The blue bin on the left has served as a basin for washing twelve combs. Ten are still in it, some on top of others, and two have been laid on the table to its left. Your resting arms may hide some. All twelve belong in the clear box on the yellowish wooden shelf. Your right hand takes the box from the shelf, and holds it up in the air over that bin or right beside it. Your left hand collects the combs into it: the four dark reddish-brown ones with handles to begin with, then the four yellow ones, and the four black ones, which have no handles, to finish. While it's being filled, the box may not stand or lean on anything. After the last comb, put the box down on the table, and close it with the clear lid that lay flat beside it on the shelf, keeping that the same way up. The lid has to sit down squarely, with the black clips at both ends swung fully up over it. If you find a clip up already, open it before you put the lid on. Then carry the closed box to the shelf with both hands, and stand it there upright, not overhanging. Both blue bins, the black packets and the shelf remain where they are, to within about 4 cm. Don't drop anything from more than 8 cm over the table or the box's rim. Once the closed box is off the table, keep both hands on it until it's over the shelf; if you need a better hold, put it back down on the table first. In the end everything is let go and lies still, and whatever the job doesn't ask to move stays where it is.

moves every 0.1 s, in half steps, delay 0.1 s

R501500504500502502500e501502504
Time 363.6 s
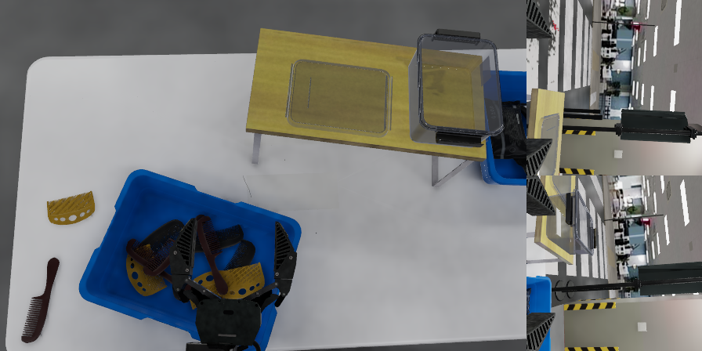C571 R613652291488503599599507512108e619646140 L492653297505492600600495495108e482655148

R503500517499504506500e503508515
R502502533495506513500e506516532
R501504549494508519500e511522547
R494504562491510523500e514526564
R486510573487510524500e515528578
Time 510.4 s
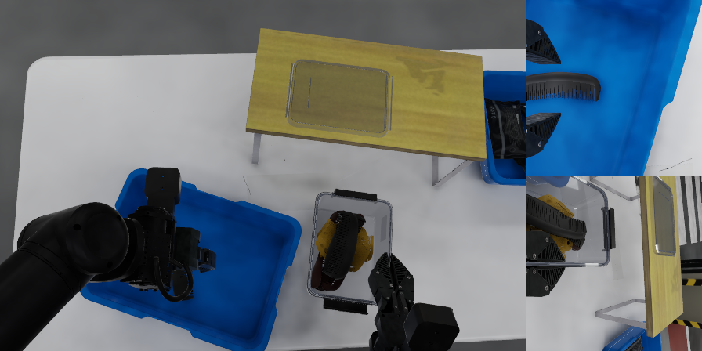C571 R553686282509558581599505486004e615657181 L468708283500600500600500497059e429600224

hold
L498512500500498500500
L498522498
L497526495
L498526498500498500500
L498520500
L500516498
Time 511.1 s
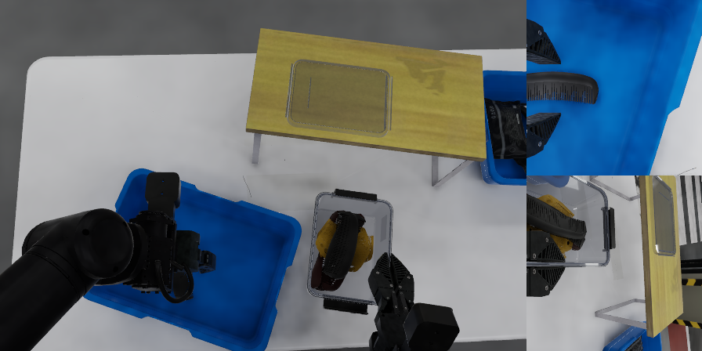C571 R553686282509558581599505486004e615657181 L468713283500600500600500498059e430602225

L500508500
hold
L500500500500500500467
L500500498500500500467
L500500498500500500474
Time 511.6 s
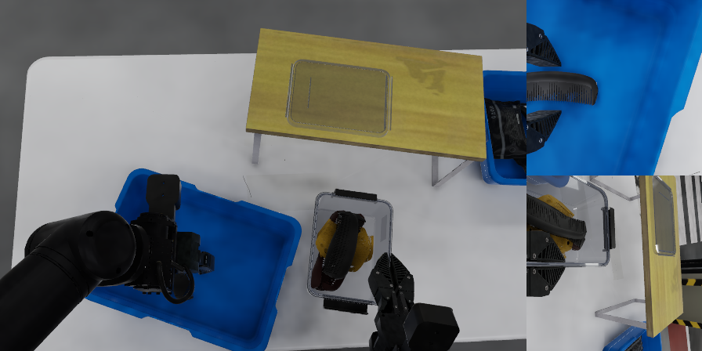C571 R553686282509558581599505486004e615657181 L468715283500600501600500498046e430603225

L501500496498500500489
L500500498498500500489
L500500498500500500489
L500476498
L498452498
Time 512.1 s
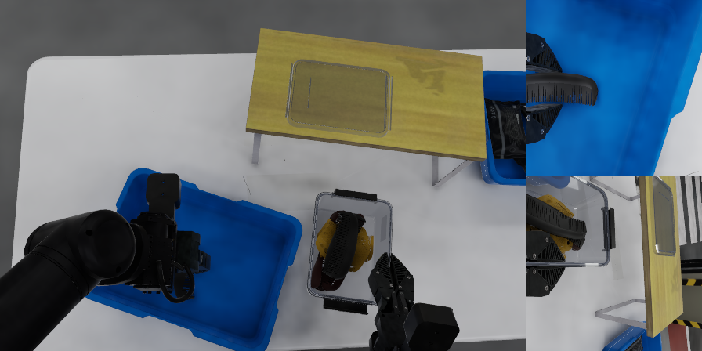C571 R553686282509558581599505486004e615657181 L468714283500600500600500499039e430602225

L499414506
L502388511
L501424515
L502470513
L500494502
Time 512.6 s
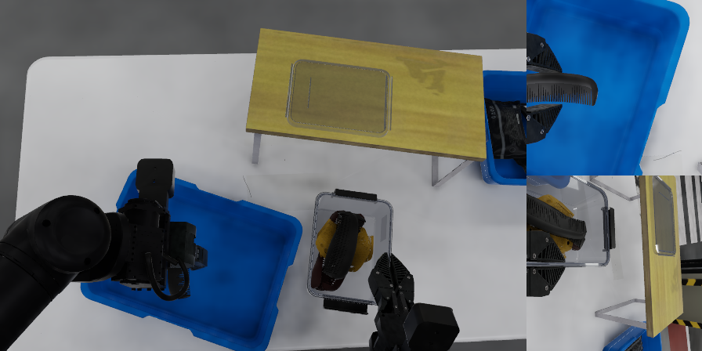C571 R553686282509558581599505486004e615657181 L468698282500600500600500499039e426597221

L497496504
L497496504
L499496504
L499496504
L499496504
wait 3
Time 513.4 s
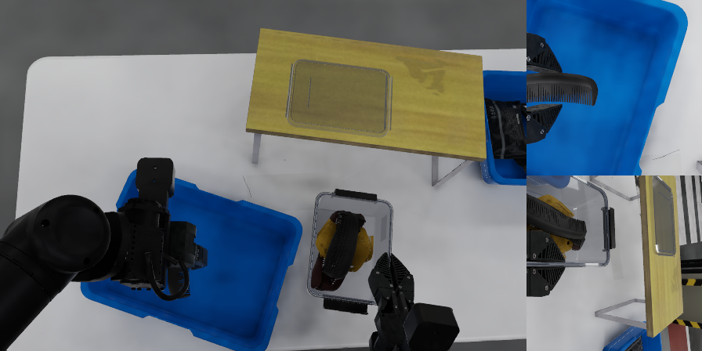C571 R553686282509558581599505486004e615657181 L468697283500600500600500499039e426596222

hold
L534470503500502500490
L568442505498504500490
L592426510500506498490
L589426511502506500490
L592430510502506500490
L596434509502506500490
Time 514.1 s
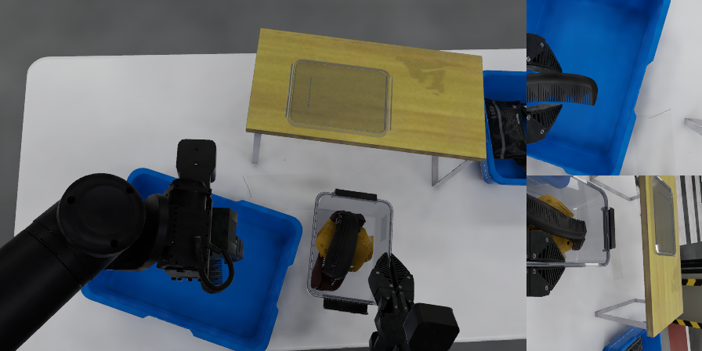C571 R553686282509558581599505486004e615657181 L487681284500600499600500496039e431593227

L586454507
L578472507502506498490
L573482504
L546490503
L548496503
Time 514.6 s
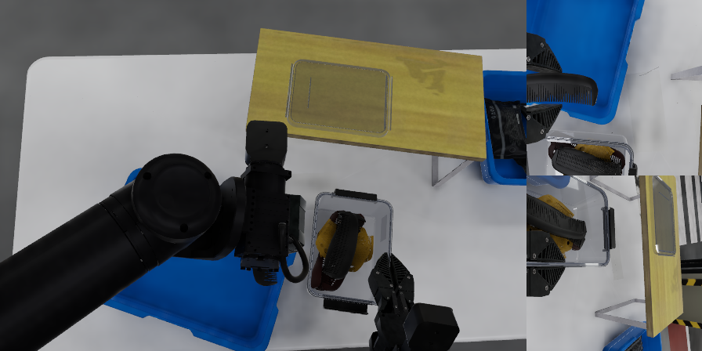C571 R553686282509558581599505486004e615657181 L505673285500600500600500492039e438591236

L560500504500502500490
L577500501
L545502501
L547504501498502502490
L560504504498502502490
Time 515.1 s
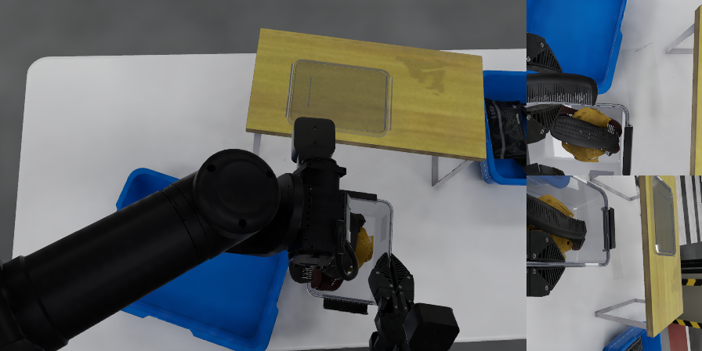C571 R553686282509558581599505486004e615657181 L517673286500600500600500492039e445591241

L579504501500504500490
L544504503
L545510501500502500490
L558518503498502500490
L561520500
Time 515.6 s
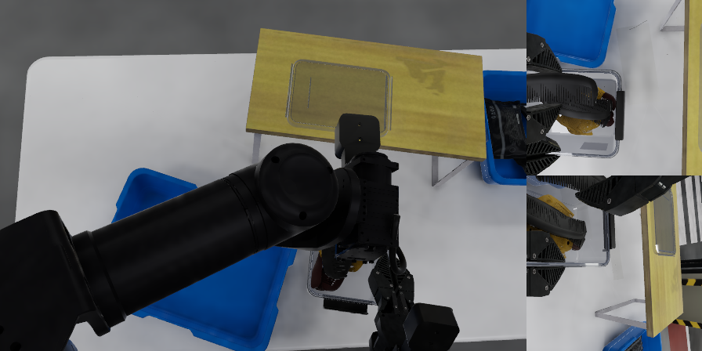C571 R553686282509558581599505486004e615657181 L533674287499600500599501489039e456592247

L528538501
L506558499e516520503
L499570494
L499566494
L501540496
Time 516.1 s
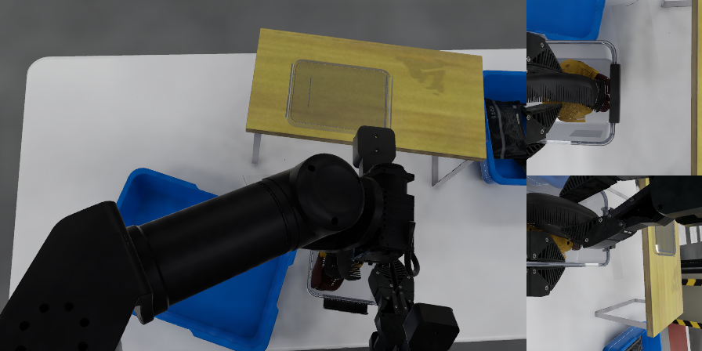C571 R553686282509558581599505486004e615657181 L537684288500600500599500489039e462596249

L501516496
L503504496500502500514
L503504496500502500509
L501504496500500500507
L500504498
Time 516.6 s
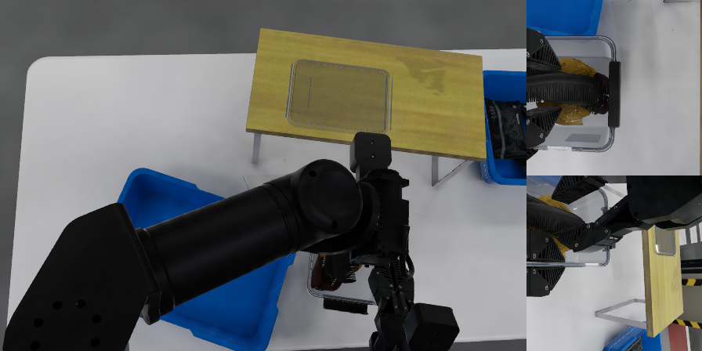C571 R553686282509558581599505486004e615657181 L537688288500600500599500489046e463598249

hold
hold
hold
L500474498
L500448498
L501430506
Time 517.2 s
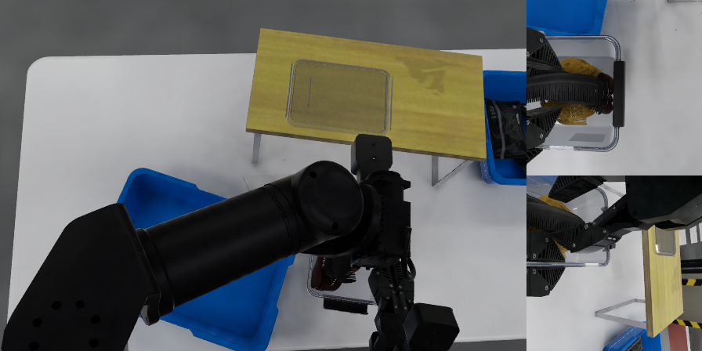C571 R553686282509558581599505486004e615657181 L537686287499600499599501488046e462597249

L500428508
L501454506
L501480504
L500496502
hold
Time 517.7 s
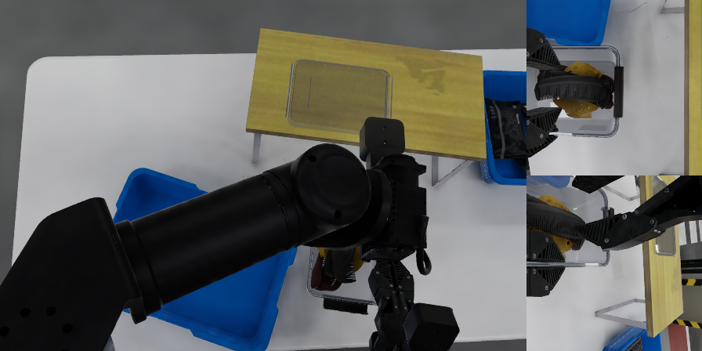C571 R553686282509558581599505486004e615657181 L537675287500600500599500489046e461592249

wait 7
R499500494 L504502513500502500479
R500500488 L509504526500502500479
R499500484 L512506531500500500464
R499500484 L511506529500500500474
R498500487 L508506520500500500484
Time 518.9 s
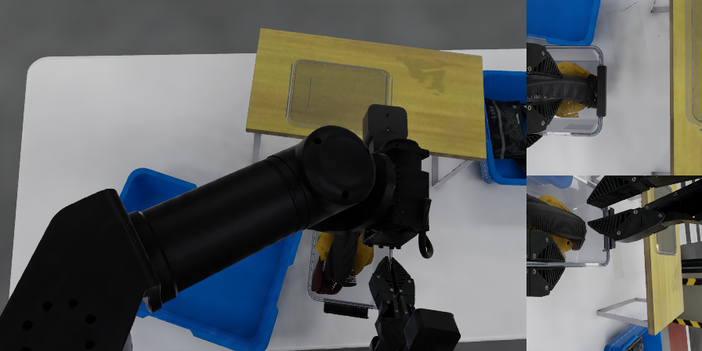C571 R553686280509558581599505486004e615657179 L538675292500600500599500488017e465592251

R500500488 L506512513500500500489
R500500488 L504514509500502500494
R499500485 L503516507
R500500492 L502512502
R499500496 L502514500
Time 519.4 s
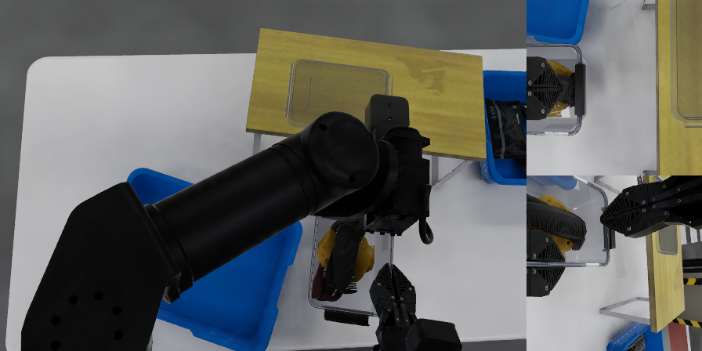C571 R553686277509558581599505486004e616657178 L540677296500600500599500487000e468593252

L502518502
L502518500
L500512498
L501508496
L500506498
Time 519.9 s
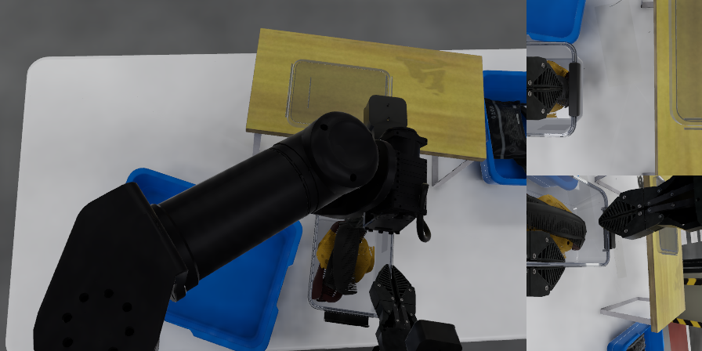C571 R553686277509558581599505486004e616657178 L540679297500600500599500487000e469594252

L501506496
L501506496
L501506496
L500504498
hold
hold
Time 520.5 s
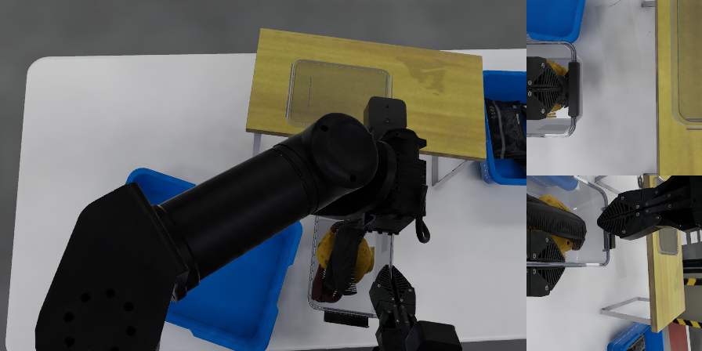C571 R553686277509558581599505486004e616657178 L540680297500600500599500487000e470594252

hold
L501506504
L502510509
L501508516
L502502523
L501500527
L501498527
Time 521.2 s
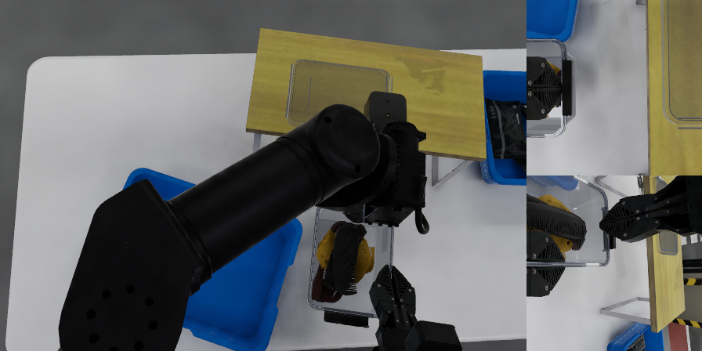C571 R553686277509558581599505486004e616657178 L541681300500600500599500487000e473595253

L501500527e520512502
L501500527e520514502
L504504521
L502506519
L503510517
